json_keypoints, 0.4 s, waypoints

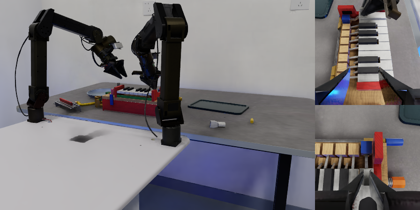R 302 -102 125, 54 -1 -84, -2 -100 0, 7. L 305 65 165, -1 -70 -71, -100 2 0, 40. Camera -817 -631 371, 88 40 -26, 41 -91 -1
{"right": {"points": [237.7, -101.1, 226.6, 302.1, -88.9, 125.2, 301.7, -115.8, 125.3]}, "left": {"points": [306.2, 149.2, 249.7, 275.5, 65.2, 164.4, 335.0, 64.3, 164.7]}}

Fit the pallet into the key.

{"right": {"points": [237.8, -101.0, 222.1, 302.0, -92.3, 120.6, 301.8, -112.3, 120.7]}, "left": {"points": [306.1, 149.2, 249.7, 275.3, 65.2, 164.4, 335.2, 64.2, 164.8]}}
